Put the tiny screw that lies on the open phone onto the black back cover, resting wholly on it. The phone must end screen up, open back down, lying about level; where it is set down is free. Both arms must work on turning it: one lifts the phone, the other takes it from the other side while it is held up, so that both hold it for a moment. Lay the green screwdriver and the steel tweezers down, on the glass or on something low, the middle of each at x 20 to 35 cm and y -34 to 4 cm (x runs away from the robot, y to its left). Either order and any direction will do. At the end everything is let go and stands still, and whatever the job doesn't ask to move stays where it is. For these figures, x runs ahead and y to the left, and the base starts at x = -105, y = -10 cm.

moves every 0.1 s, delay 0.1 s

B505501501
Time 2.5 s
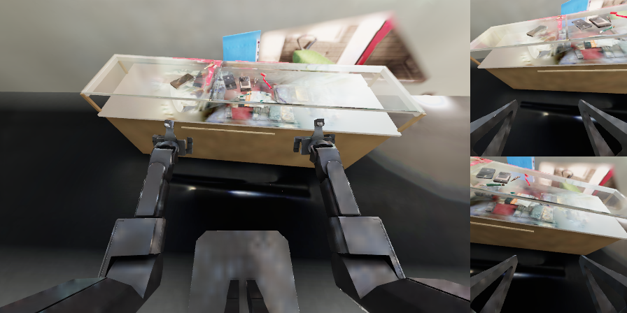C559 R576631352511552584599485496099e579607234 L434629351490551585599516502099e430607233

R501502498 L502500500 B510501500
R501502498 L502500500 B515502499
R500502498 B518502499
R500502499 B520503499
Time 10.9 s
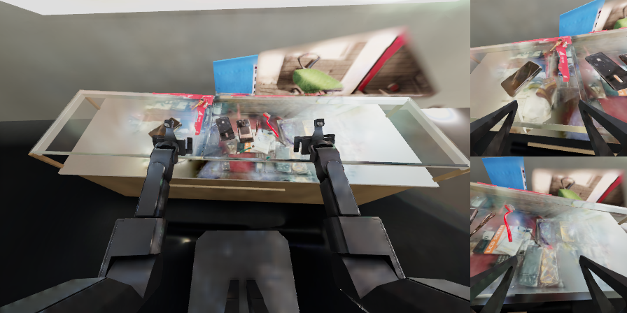C559 R581628352511552584599485496099e584605234 L439626352490551585599516502099e435605233

B520503498
B520503498
B520503498
B520503498
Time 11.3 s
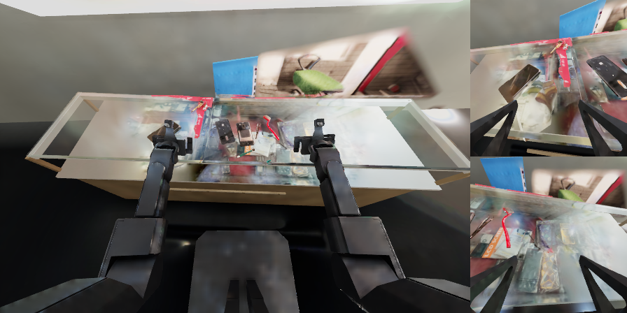C559 R576630352511552584599485496099e579607234 L435629352490551585599516502099e430607233

B520503499
B520504499
B520504498
B520503498
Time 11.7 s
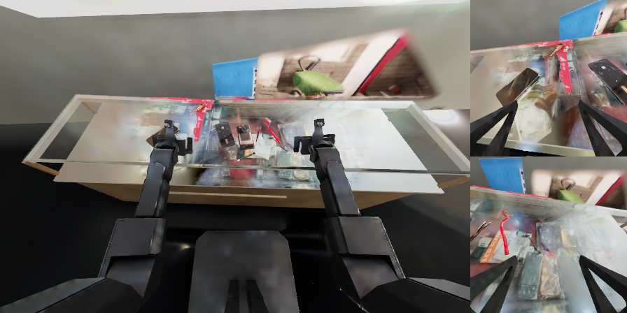C559 R577630350512552584599485496099e580607232 L436629351491551585599516501099e431607232

B520503498
B520503498
B520503498
B520503498
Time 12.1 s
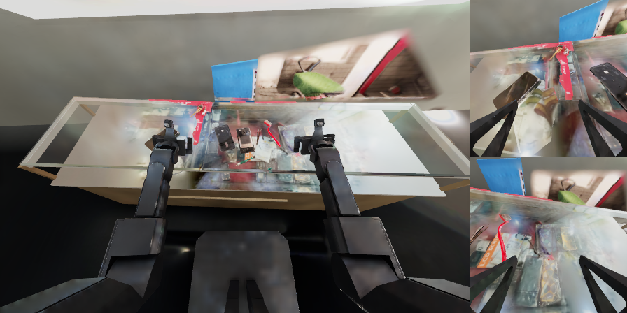C559 R575631353512552584599485496099e578608235 L434629353491551585599516501099e429607234

B520503499
B520503499
B520503498
B520503498
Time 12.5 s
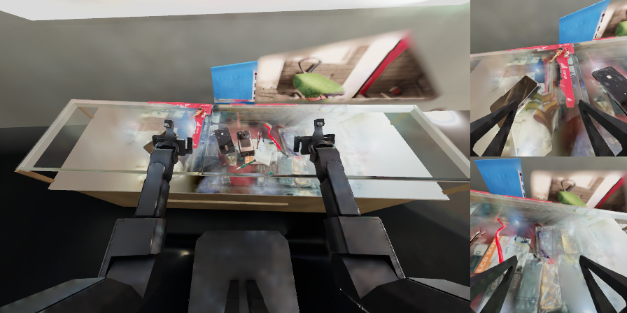C560 R579628350511552585599485497099e584604232 L438626349490551585599516502099e435604231

B520503498
B520503498
B520503498
B520503498
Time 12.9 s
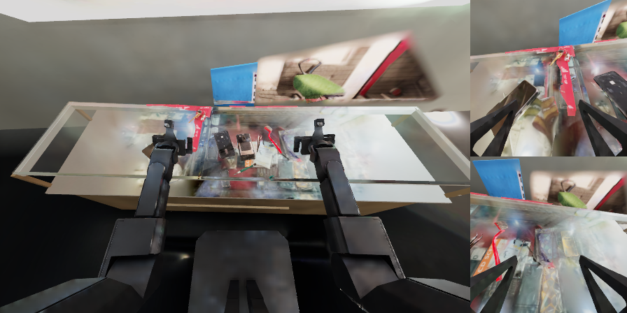C559 R576630353512552584599485495099e578607235 L435629353491551585599516501099e430607235

B520503499
B520503499
B520503498
B520503498
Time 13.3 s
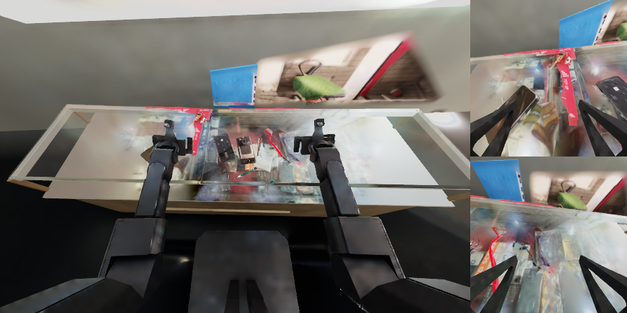C560 R574635349511552585599485497099e578612231 L433634348490551585599516502099e429612229

B520503498
B520503498
B520503498
B520503498
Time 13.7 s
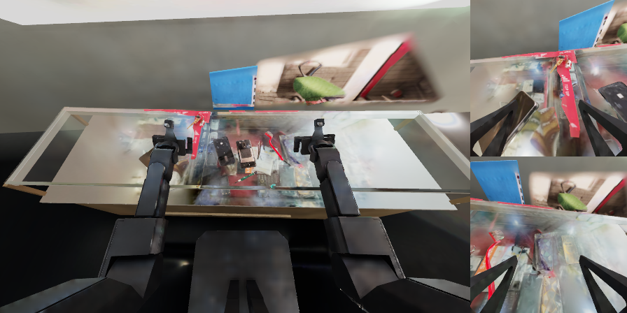C559 R577630351513552584599485495099e578607233 L435629353492551586599516500099e429607235

B520503499
B520503499
B520503498
B520503498
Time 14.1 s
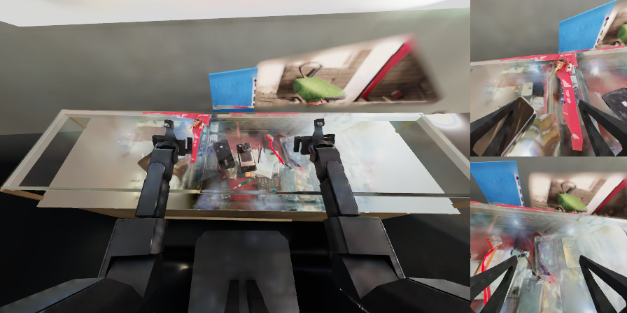C560 R577628346512552584599485495099e580605228 L436627346491551585599516501099e431605228

B520503498
B520503498
B520504498
B520504498
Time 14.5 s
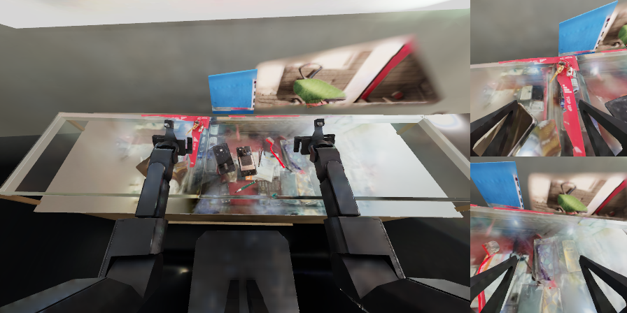C558 R576628354511552584599485496099e579605236 L435627353490551585599516502099e431605235

B520503498
B520503499
B520503499
B520503499
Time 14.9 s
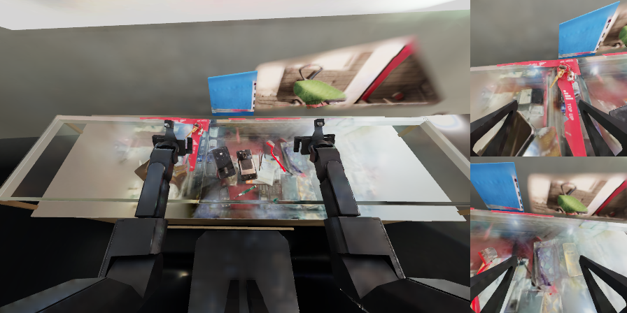C559 R579632352512552584599485495099e581609234 L438631352491551585599516501099e433609234

B520503498
B520503498
B520503498
B520503498
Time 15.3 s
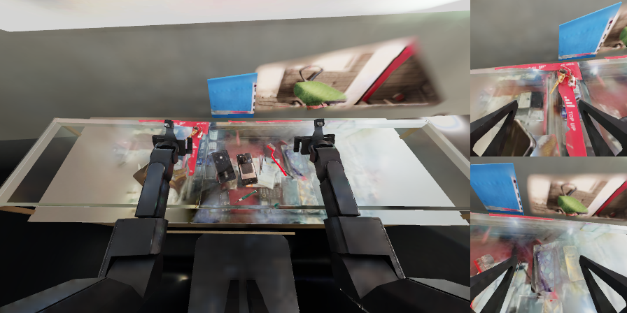C559 R575630351513552584599485495099e576607233 L433629353492551586599516500099e427607235

B520503498
B520503498
B520503498
B515503499
